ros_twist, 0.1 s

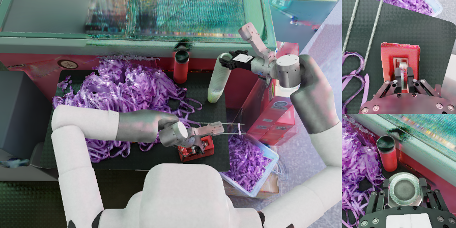R 571 -185 324, 63 51 -58, 63 -78 0, 44. L 322 -112 75, 15 -50 -85, -96 -28 0, 9. Camera -18 34 1106, 42 -2 -91, 0 -100 2

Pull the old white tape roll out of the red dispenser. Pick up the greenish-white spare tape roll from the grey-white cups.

right_twist: {linear: {x: -0.004, y: 0.020, z: 0.038}, angular: {x: 0.05, y: 0.00, z: 0.03}}
right_gripper: {position: 0.033}
left_twist: {linear: {x: 0.000, y: 0.001, z: 0.014}, angular: {x: 0.00, y: 0.00, z: 0.00}}
left_gripper: {position: 0.000}
